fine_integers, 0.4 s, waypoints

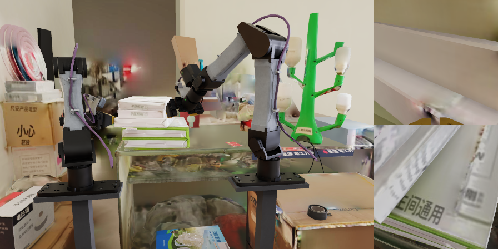R 390 -47 156, 77 28 -58, 35 -94 1, 87. L 483 240 129, 51 -86 -4, -86 -50 -10, 0. Camera -711 61 315, 98 -12 -18, -12 -99 0
39022,-4721,15557,-26150,-4785,-13566,8657,48271,23974,12911,16015,-10220,16349,0

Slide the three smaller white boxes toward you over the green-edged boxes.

42255,-3785,15967,-23944,-7366,-13541,8684,45858,19825,11495,16959,-8971,15448,0
